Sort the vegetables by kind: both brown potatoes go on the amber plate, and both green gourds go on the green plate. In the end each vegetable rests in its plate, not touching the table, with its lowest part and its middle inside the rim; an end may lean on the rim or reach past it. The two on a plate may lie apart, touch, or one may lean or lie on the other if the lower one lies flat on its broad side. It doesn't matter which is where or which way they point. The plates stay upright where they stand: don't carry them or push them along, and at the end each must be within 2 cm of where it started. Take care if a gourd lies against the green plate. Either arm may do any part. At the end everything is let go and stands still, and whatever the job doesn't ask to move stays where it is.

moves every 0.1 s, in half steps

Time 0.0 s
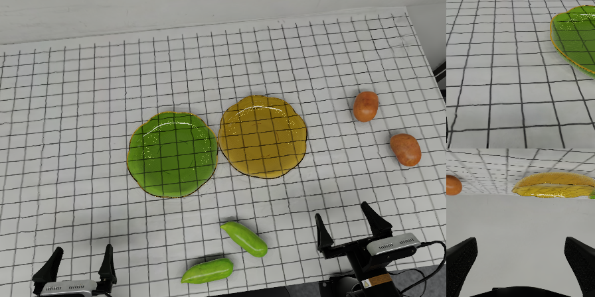C571 R564661268479525594403508476100 L430662253498539592600495504100

R511502507490506495500 L519502496494510501500
R521504514483512490500 L535506492488522503500
R545502531470522483500 L566508487477544508500
R566494545462530476500 L588512481467560509500
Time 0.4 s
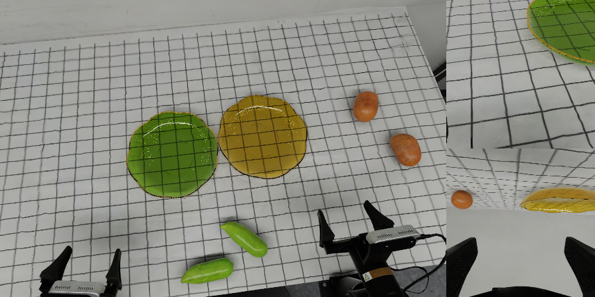C571 R568664270489540591402511483100 L437664251511547588599498489100

R590494564455534471500 L601514476460568514495
R607496574449532466500 L603514475458572520495
R618500583449522466500 L603514475459572526491
R624504585451512469500 L605514473461572530493
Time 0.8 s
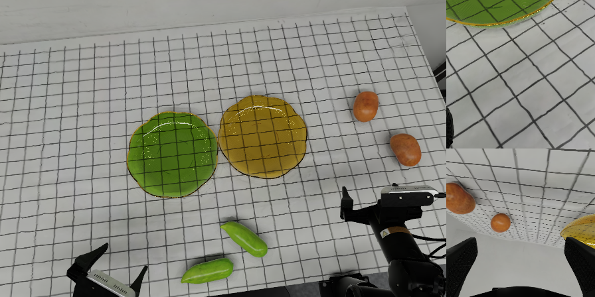C571 R585662282513565575403525495100 L454667245537569563585501448091

R624512585442500476495 L607514473460568536492
R624514583433494483495 L603516475464566540495
R622516579430488493500 L607518475465562545493
R619520573428484500500 L614520472465564549495
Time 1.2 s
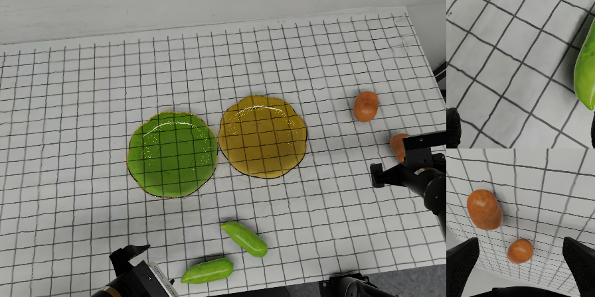C571 R605664297518587547406528483096 L471669240536588531559504419082

R614520564435480505500 L622524467468562551493
R607522557443480510500 L624528467472560551495
R578528538459484510500 L595536472480546540500
R556532524471488509500 L566538481487532529500
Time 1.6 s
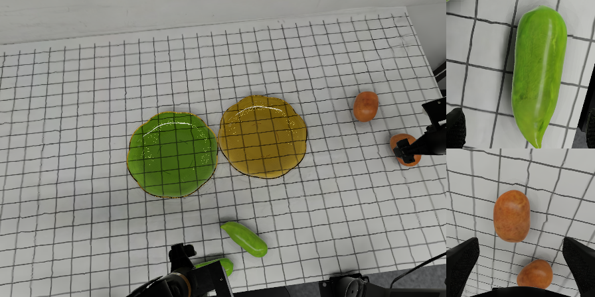C571 R621667308510597522407517467096 L489675235518598507531502405076

R529522509483492504500 L532526487492518517500
R516510502492496501500 L511514493497508510500
R508500497 L500504496
R506498497
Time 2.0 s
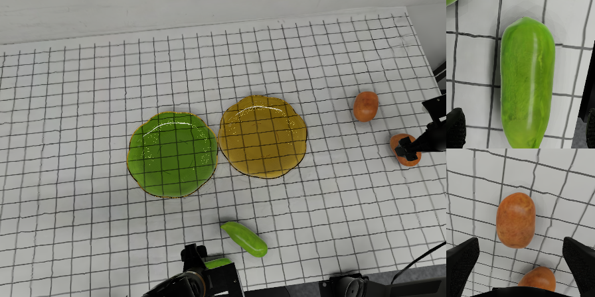C571 R623669310508598517407514465096 L492677234514599505526501403076

R506498497
R506498497
R506498497
R504500496
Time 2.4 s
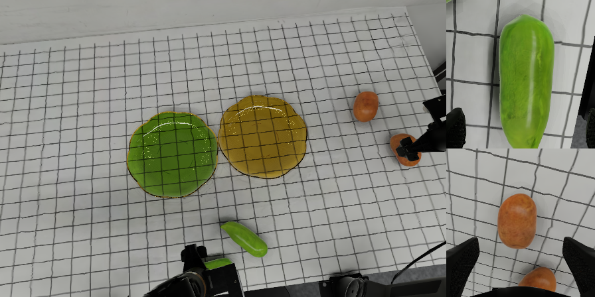C571 R624668309508598517408514464096 L492677234513599505525501403076

hold
hold
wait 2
R502522502 L502516500
R503540506500496500500 L504532502500502500500
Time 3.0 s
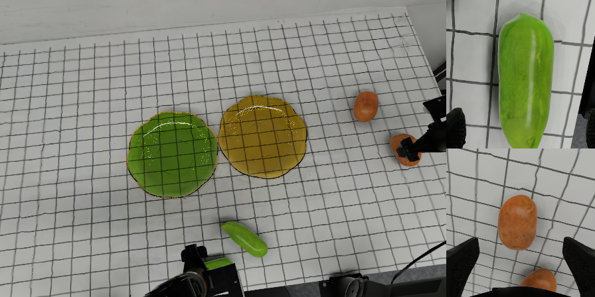C571 R624670309508598516408514464096 L492678234512599504525501403076

R507562511 L506546503
R507576513500496500500 L508556503
R505570511 L508552505
R503560510 L508546505
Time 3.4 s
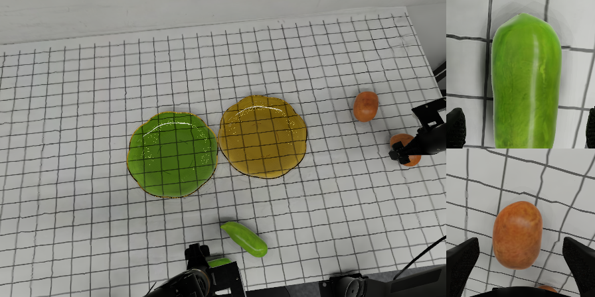C571 R625680311507599515408513462096 L492686234511599504524501403076

R503548508 L508538503
R503542508 L506536503
R501530506502500498495 L504524502500500496495
R500516502502500500495 L502514500500500496495
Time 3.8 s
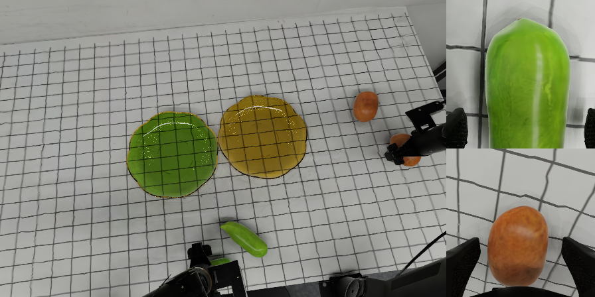C571 R626686312508598516409513462092 L493691235511599505524502403073

R498508500502500500490 L502506500500500498490
R498504500502500500490 L500504500500498498490
R498504500502500500490 L500504500500498498490
R498504500502500500490 L500504500500498498490
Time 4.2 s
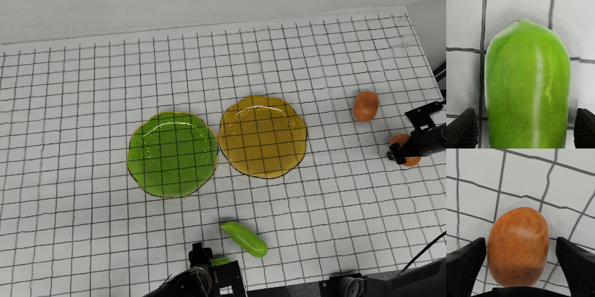C571 R626687312508598516409513461078 L493691235512599505523502403059

R498504500502500500490 L500504500500500498490
R498502502500502500490 L500502498498500500490
R498500502500502500490 L500500498498500500490
R498500500500502500490 L500500500500498500490
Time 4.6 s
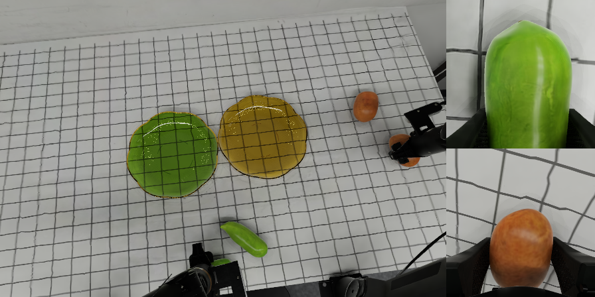C571 R626687312508598516409514461064 L493692234512599504523501403044

R498500502500500500490 L500500502500498500490
R498500502500500500490 L500500502500498500490
R498498502500500500490 L498500502500500500490
R498498502500500500490 L500500500500500500490
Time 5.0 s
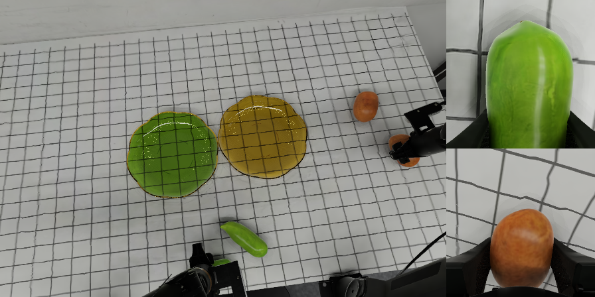C571 R626687312508598516409514461060 L493692234512599504523501403039

R500500500500500500495 L500500500500500500495
R500498500500500500495 L500500500500500500495
R500478500500500500495 L498480500500500500495
R498458498500500500505 L498460500500500500505
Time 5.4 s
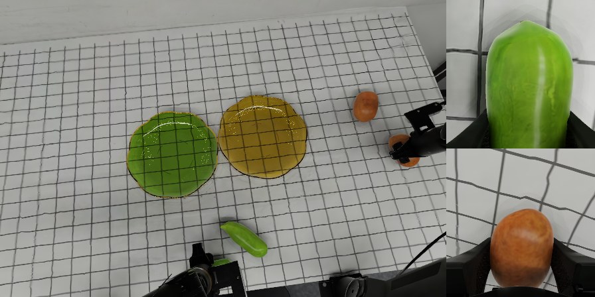C571 R626687312508598516409514462060 L493691234513599504523501403039

R472424501500502500500 L488428521500494500500
R447398504500504500500 L481402544500488500500
R404410514500506502500 L467412585502480500500
R374432517 L456432612502474500500
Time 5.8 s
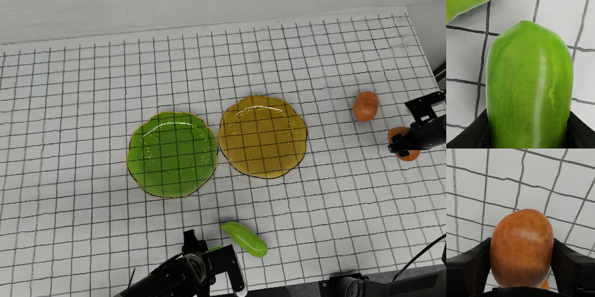C571 R615674313507599516408512464060 L490679244512599506532502405039

R355462517498506502500 L448458629500472502500
R350480514498506502500 L447472637500472500500
R348490510496510502500 L447486637498478502500
R350492510496510500500 L447490637498482502500
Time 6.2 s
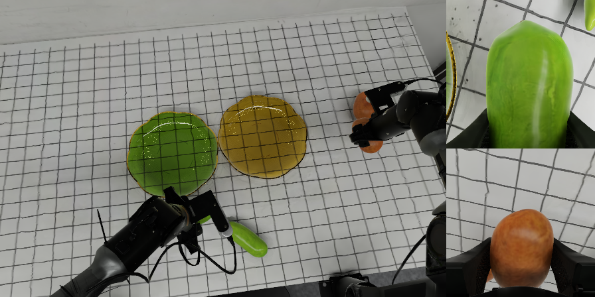C571 R589670317507599515406511467060 L482675269511599509548503412039

R350492512498512500500 L450490635498486500500
R351488517500512498500 L450490635498490500500
R353490521500512498500 L450490635498492500500
R353492521500512498500 L452490636
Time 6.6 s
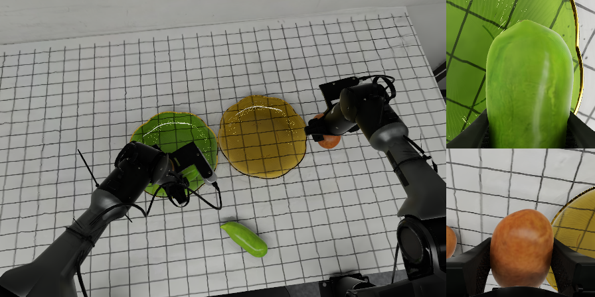C571 R563669320507599515405511472060 L474674293510599509554502416039

R355504519500510498500 L452502632500496500500
R357516519502510496500 L454516628
R392538517502508496500 L466536597
R422552514502508496500 L477550568
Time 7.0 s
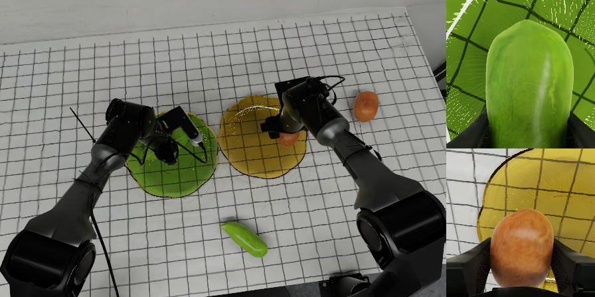C571 R540674322509599514404512476060 L466679314509599510556503418039

R463554512 L490550535
R486548515 L502542516
R496538516 L507532509
R501538510 L507528509
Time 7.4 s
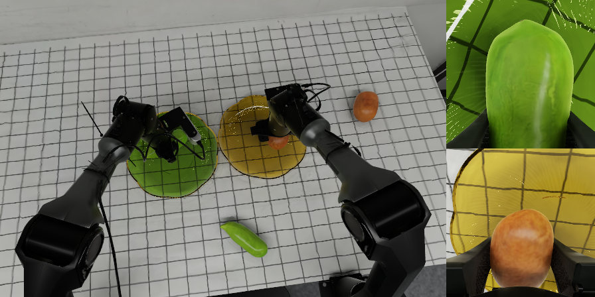C571 R537682323510598514403513479060 L465688316509599508556501417039

R501526506 L506518505
R504514502 L504508502
R504504502 L504500500
R502502502 L506496501
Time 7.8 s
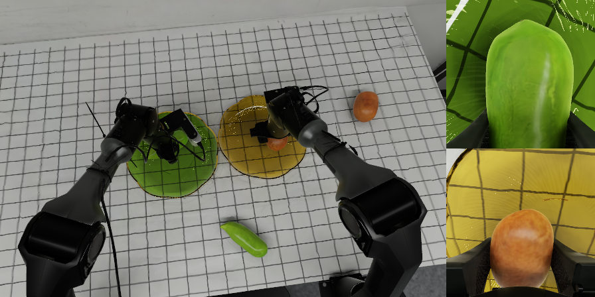C571 R537684323510598514403513479060 L465690316509599508556501417039

R504502502 L506496501
R504500502 L504494500
L504494500
L504496500
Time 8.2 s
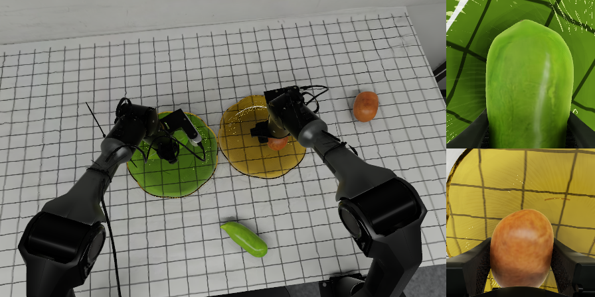C571 R537685323511598515403514479060 L465690316509599508556501417039

L502496500
L502496500
L502496500
L502496500
L502496500
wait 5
